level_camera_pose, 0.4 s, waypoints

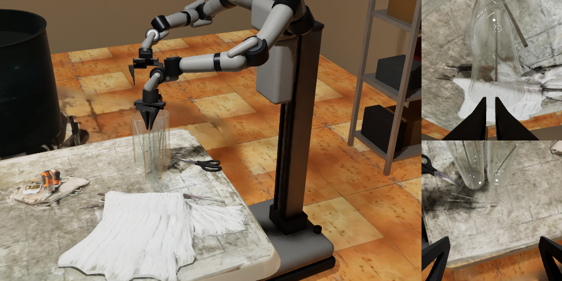R -261 847 1952, 2 82 -57, -99 -5 -11, 90. L -220 888 1650, -6 96 -27, 99 2 -15, 9. Base. Camera 1120, 0 50 87, 100 0 0
R435712738502582443401495489090 L445722662494596473599502485009 B500500500

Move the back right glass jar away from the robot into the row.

R442712727522587456416495446090 L446715661484598491596517522036
